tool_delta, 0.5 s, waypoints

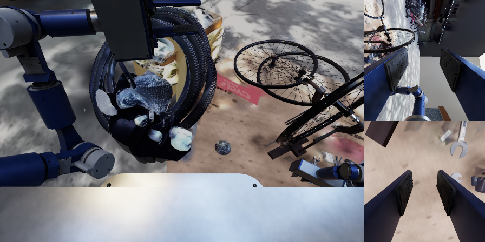R 547 818 214, 14 97 21, 85 -1 -53, 33. L 21 176 357, 99 0 12, 0 -100 0, 45. Base. Camera 918, 0 84 54, 100 0 0

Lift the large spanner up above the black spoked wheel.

R603594555497505513499 L500500500500500500499
